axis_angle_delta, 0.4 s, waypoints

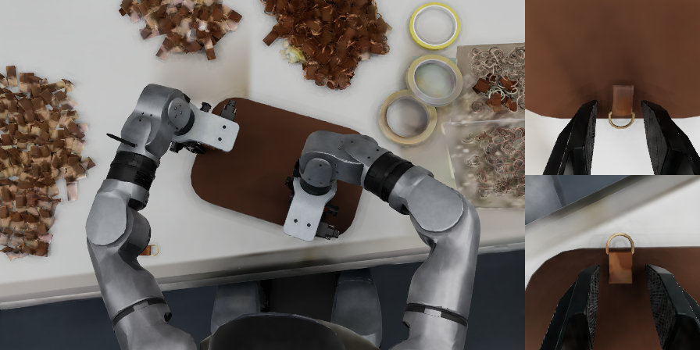R 194 -19 44, -48 15 -86, 30 95 0, 31. L 328 153 44, -8 -20 -98, -96 30 2, 31. Camera 151 -13 872, 14 8 -99, 2 -100 -8

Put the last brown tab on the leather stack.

right position: 0.2 -0.4 1.3; rotation: 0.01 -0.02 -1.00 3.0; gripper: 3.3
left position: -0.7 0.6 1.3; rotation: -0.80 -0.14 0.58 1.0; gripper: 3.3
